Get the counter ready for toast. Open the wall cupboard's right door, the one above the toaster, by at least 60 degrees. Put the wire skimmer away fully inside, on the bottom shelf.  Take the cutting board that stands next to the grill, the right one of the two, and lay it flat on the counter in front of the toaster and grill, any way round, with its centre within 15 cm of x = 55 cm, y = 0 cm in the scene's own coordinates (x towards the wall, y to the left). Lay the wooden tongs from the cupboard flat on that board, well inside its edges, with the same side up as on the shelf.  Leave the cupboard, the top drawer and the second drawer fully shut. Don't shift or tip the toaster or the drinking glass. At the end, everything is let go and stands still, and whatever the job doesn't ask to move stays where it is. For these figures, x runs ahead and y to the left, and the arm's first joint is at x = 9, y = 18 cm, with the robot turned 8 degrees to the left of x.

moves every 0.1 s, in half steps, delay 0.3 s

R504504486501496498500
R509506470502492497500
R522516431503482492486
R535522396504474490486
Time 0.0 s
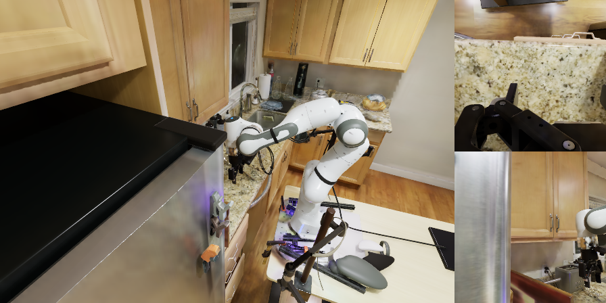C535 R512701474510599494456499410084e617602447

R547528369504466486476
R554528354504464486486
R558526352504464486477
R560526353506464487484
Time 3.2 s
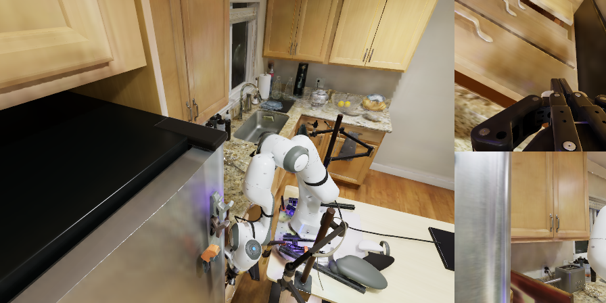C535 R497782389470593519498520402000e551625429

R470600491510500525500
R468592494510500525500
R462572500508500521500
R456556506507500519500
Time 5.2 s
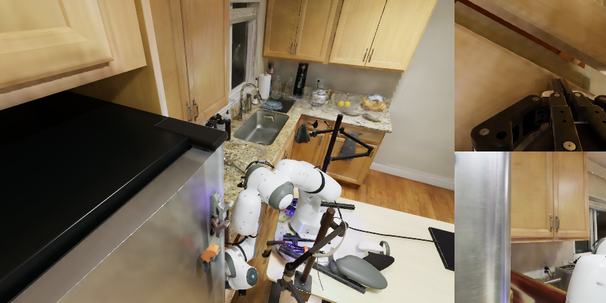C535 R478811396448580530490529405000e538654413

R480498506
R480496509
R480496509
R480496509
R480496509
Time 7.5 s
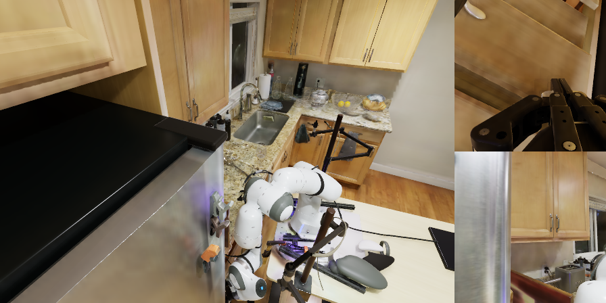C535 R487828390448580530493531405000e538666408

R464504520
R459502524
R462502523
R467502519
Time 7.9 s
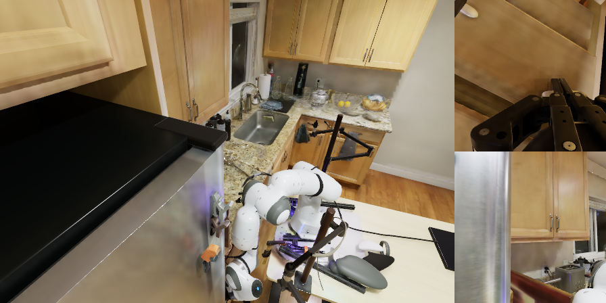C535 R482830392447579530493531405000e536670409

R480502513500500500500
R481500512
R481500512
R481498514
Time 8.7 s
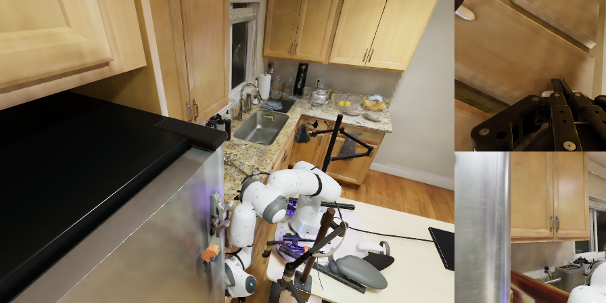C535 R477831395448580528493529405000e534671412

R481496514
R481496514
R481496514
R481496514
R481496514
R481496514
R481496514
R489492510
R498486506
R520470494502502501500
R542454482500502500500
R561424475498502496500
R579398469498502492500
R586368472496504488500
R588346480495504482500
R594332490495506478500
R599326501494506472500
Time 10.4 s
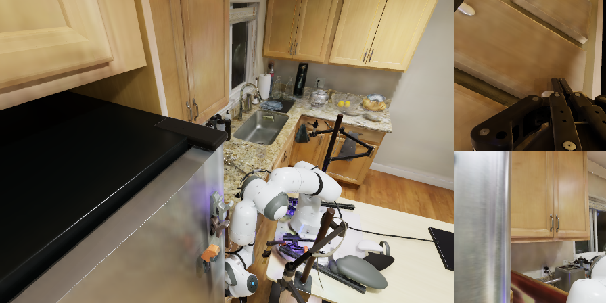C535 R480822390449582526494527404000e536663413

R610326510497510467500
R620328516497510463500
R626330518500512460500
R629332520500510460500
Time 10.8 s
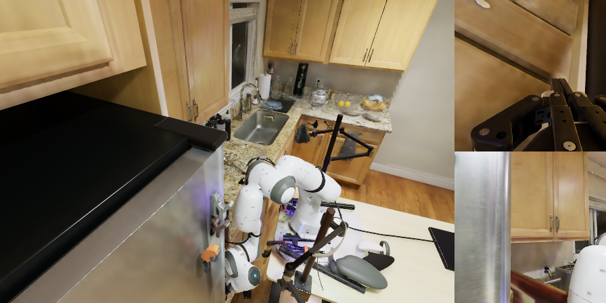C535 R485804387456586525494525403000e540646417

R630334523500510460500
R631336528503510462500
R626340540504508464500
R622342546505508465500
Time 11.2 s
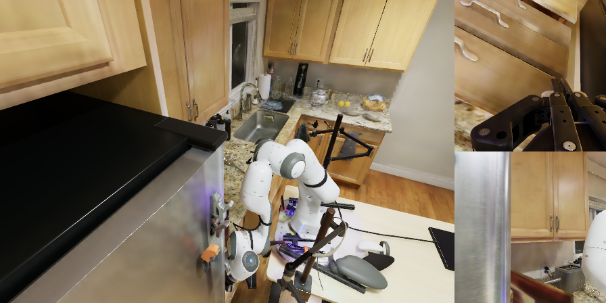C535 R495782386474593524493523403000e550627427

R614348560505506470500
R607352570504506474500
R599358584504504479500
R592362594503504483500
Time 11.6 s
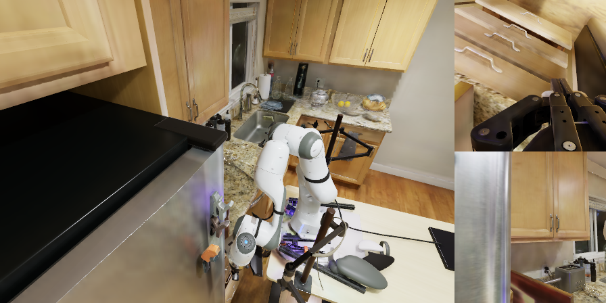C535 R506759387492597523492522403000e565612436

R582368606503502488500
R575372614501502491500
R565378622499502497500
R557382623498504499500
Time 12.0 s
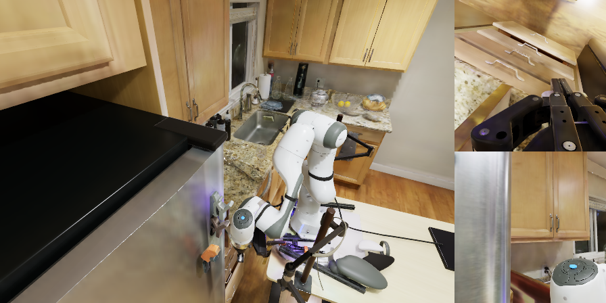C535 R513738396503597522493522403000e587603441

R548388623498504503500
R541392618497506508500
R530398614499506513514
R522402608499506516500
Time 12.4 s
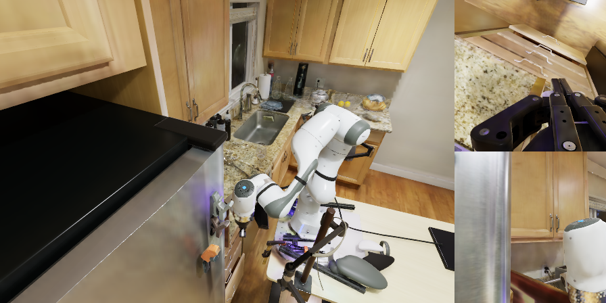C535 R515718412503598522493522403000e610601446

R510406608501508522506
R497410609505508527500
R489414611505508529500
R481416609506510532500
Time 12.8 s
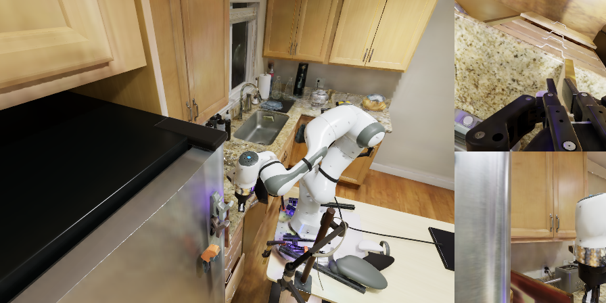C535 R513700429495598520488519403012e627604449

R472418605506510535507
R465420604505508536507
R462420601505508536509
R460420600504508535500
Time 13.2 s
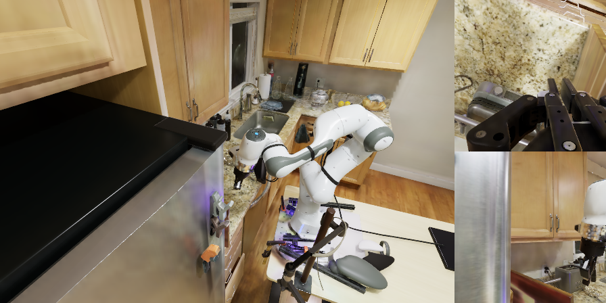C535 R507684446480595523480519404009e639608449

R460420598505508534507
R456418595505508534500
R452416595505508534508
R449416593505508534500
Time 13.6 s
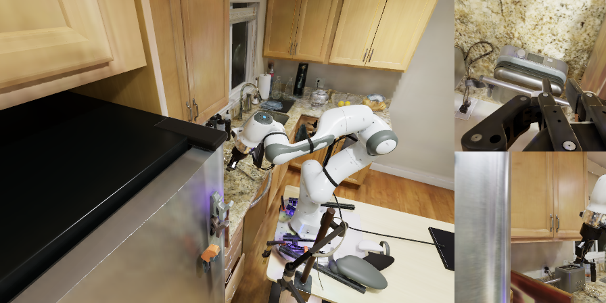C535 R498669464461588526472516405019e644611447

R446418593503508533507
R441420593503508533500
R437420593503508533506
R432422592501508532500
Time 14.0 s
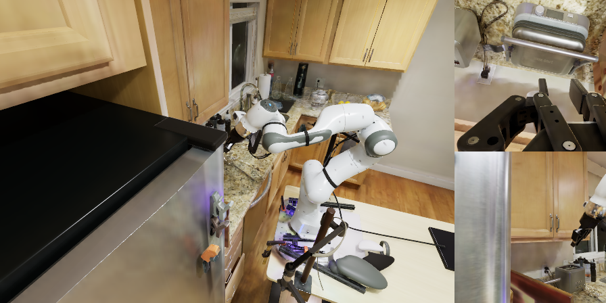C535 R491652480446578531465513407027e644611445

R431424591501508532506
R430424588501508532500
R433436576502506527506
R439448563499504523500
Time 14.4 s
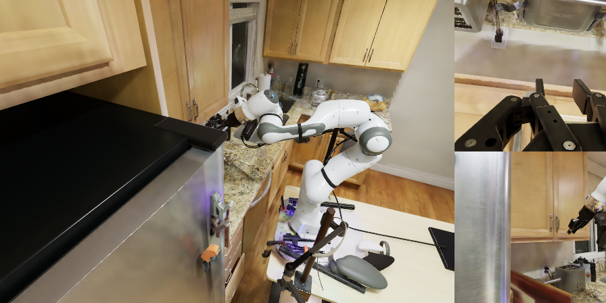C535 R483637497433565536459507409033e639609445

R451468540499502516500
R462484523498502511500
R473500505
R482508491
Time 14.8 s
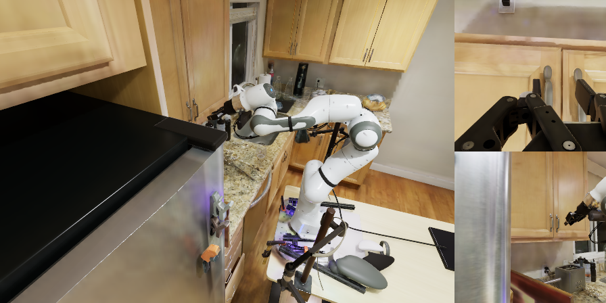C535 R474623512424551540454502411039e632605447

R486514484
R490516482
R490518482
R490520482
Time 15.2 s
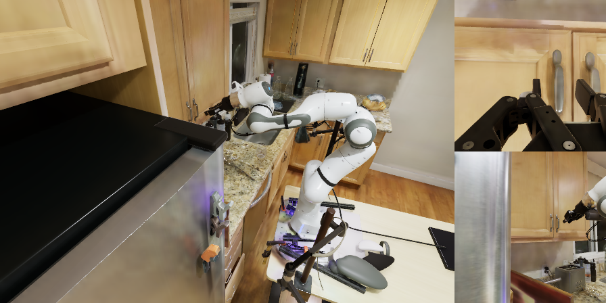C535 R472620515423549541454501411039e628604448

R490520482
R492516483
R497512486
R501506491
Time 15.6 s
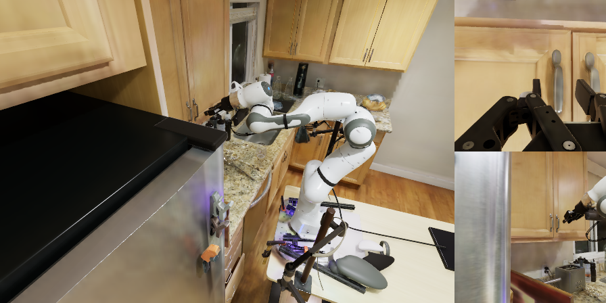C535 R472621514423549541454502411039e628604448

R505502496
R506500499
R506500499
R506500499
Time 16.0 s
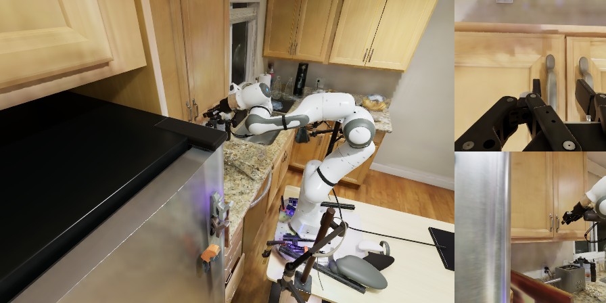C535 R470623513423550540454501411039e627604448

R506500499
R506498499
R504498500
hold
hold
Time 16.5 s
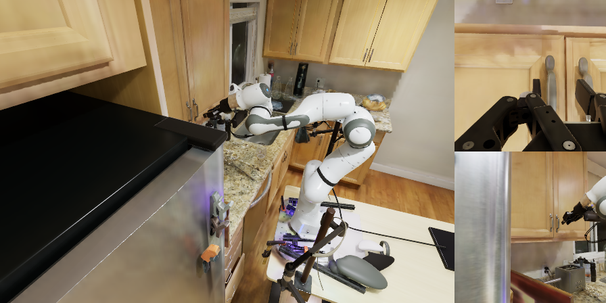C535 R471623512423550540454500411039e627604448

hold
hold
hold
R493500503
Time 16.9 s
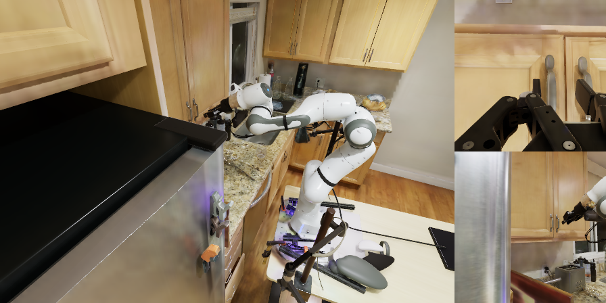C535 R471623512423550540454499411039e627604448

R488500504
R475498510
R460498518
R446496525
R436492530
R430490532
R428488532
R432488528
R437488524
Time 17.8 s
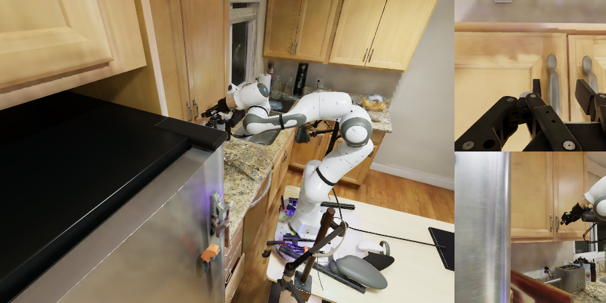C535 R467623515423550540453499412039e624603449

R449490517
R459490512
R470490507
R476490504
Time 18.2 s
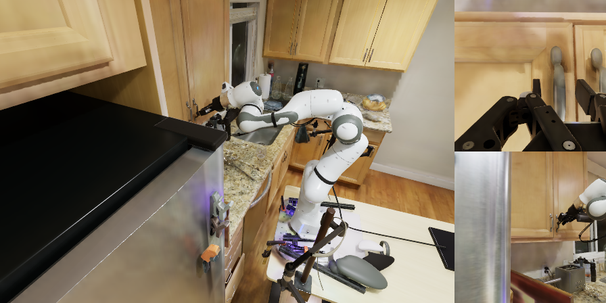C535 R461623518424550540453499412039e617601451

R480492502
R481492500
R483494501
R487498501
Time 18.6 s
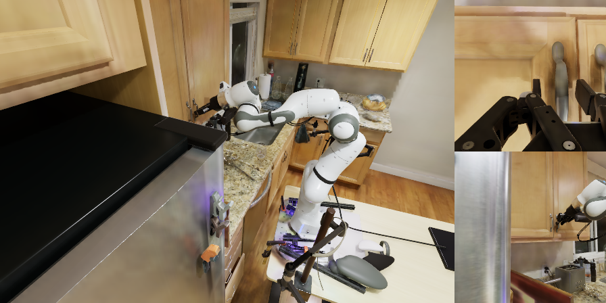C535 R458622519424550540453499412039e614601452

R492500502
hold
hold
R504500498
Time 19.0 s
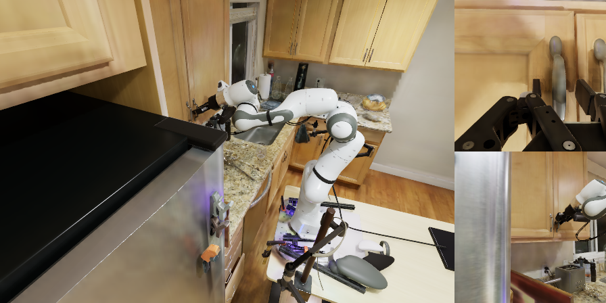C535 R456622519423550540454500411039e612601453

R506500499
R506500499
R506500499
R506500499
R506500499
R506500499
R506500499
R504502498
R504502498
R504504498501498498461
R504504498501498498461
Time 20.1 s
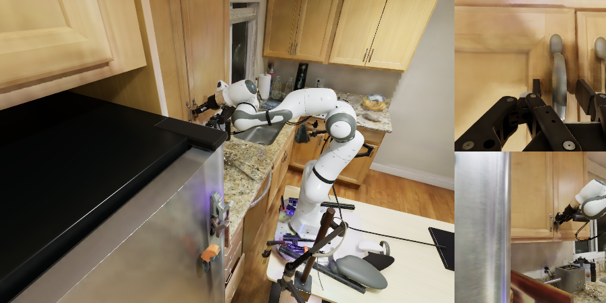C535 R456621520423550540454500411039e612601453

R504504498499500497463
R504504498498500499472
R501502498500500500481
R501502498500500500485
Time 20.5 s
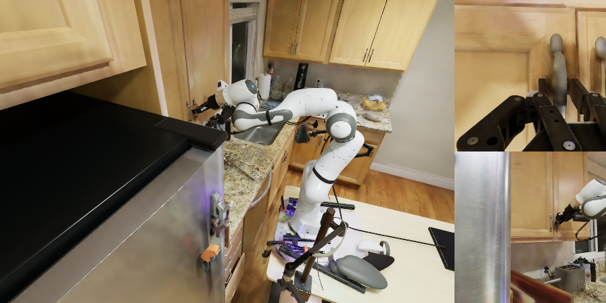C535 R456621520423550540454500411023e612601453

R501502498500500500485
R501502498500500500485
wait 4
R504502498
R510502495
R526502488500498500490
R541502483500496500490
R567502476500494500490
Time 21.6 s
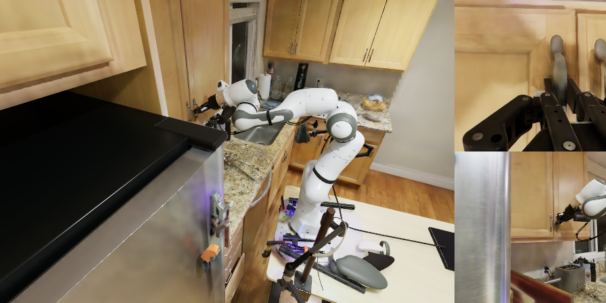C535 R456621520423550540454501411016e613601453

R586502472500492500490
R607502468498492499490
R624502469498490499490
R633502473498490499490
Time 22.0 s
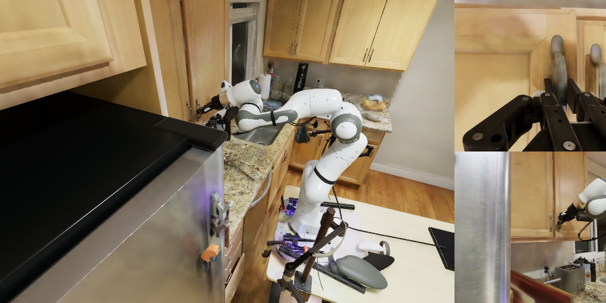C535 R461621518423550539456501410016e618602452

R637500478500490500490
R640500484499490502490
R640500491499490502490
R639500498499490502490
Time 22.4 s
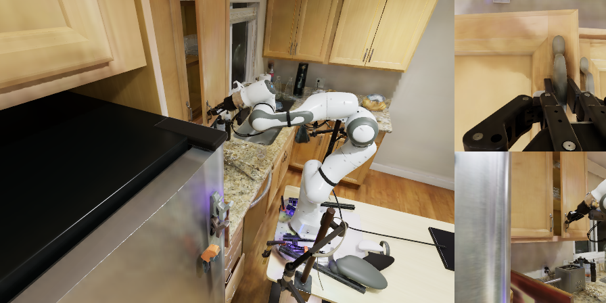C535 R476622513421551535460501408015e634607451

R637498504499492502490
R635498512501492503490
R633498518502492501490
R632498524502492501490
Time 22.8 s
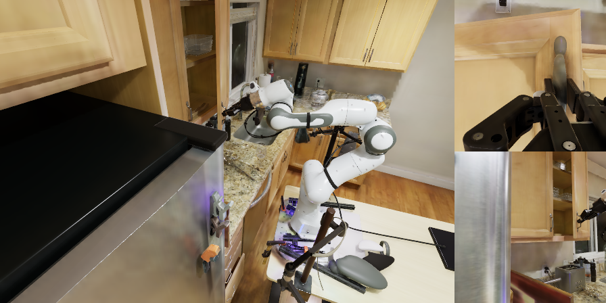C535 R495622511419551530465500406015e652617450

R630496530502492501490
R629496536501492503490
R625496541501492503490
R624496547502492501490
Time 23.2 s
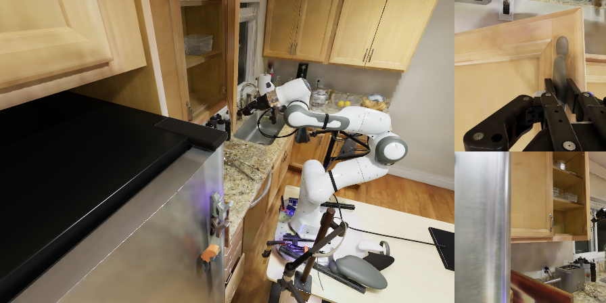C535 R514622513418551526469500405014e667631449

R622496554502494501490
R622494561503494499490
R621494567503494499490
R621494574504494498490
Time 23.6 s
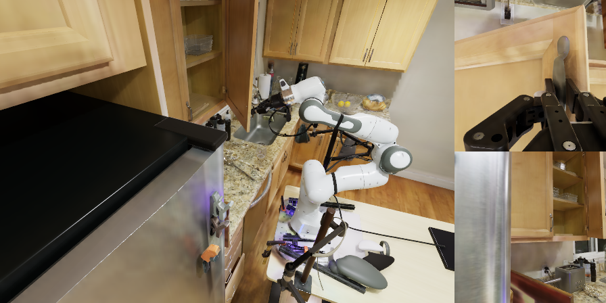C535 R531622518416550521476499403014e676645450

R621494579504494498490e511528490
R618494586503492495490e505512496
R615494591503490495490
R612492597503490495490
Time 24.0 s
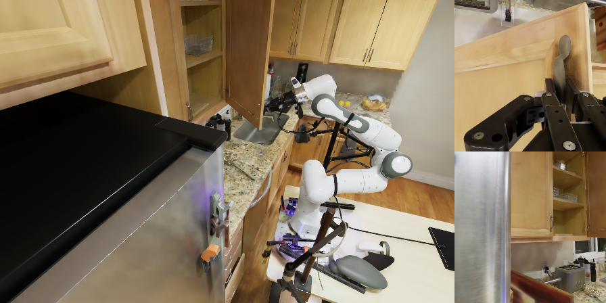C535 R548622526414549514483499401013e681655451

R607492601502490497490
R600492603500488496490e489470536
R595492605500486496490e485462547
R590492611502486494490
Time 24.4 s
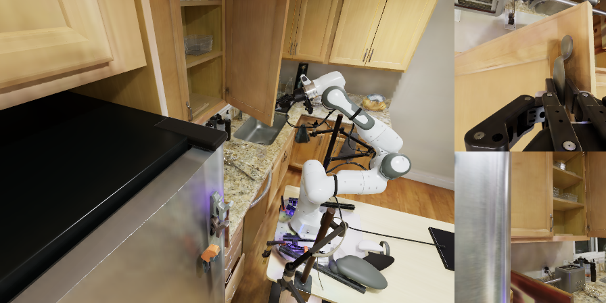C535 R563623537413548508490500400012e682659454

R590492616501486491490
R586492623501488491490
R583490628502488489490
R577490629502490489490
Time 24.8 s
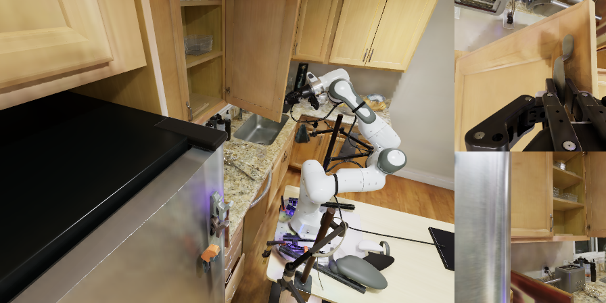C535 R573623548411546500499500400011e682659461

R572490630502492489490
R562490622503494488490
R553490614503496488490
R546490600504500486490
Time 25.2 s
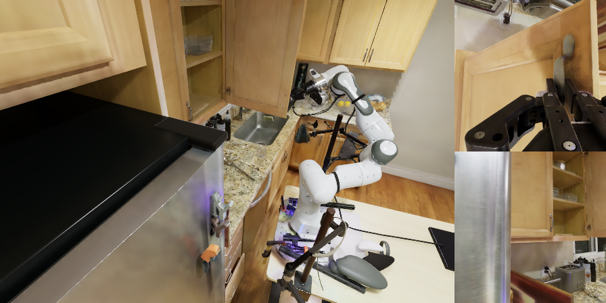C535 R582623562411545490510499401011e679658474

R539490588504502486490
R532490572505506484490
R526490559507508485490
R523490545507510485490
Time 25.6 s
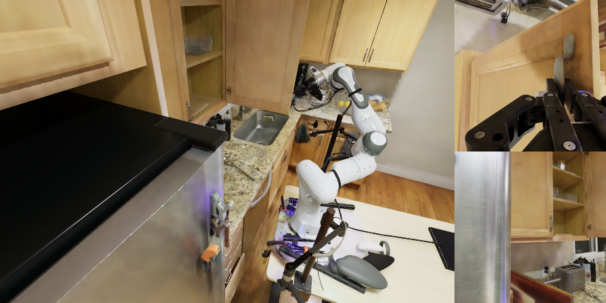C535 R588623574412544483518499402011e673655486

R520490536507512485490
R517490532506512487490
R517490530506512487490
R516490527506512487490
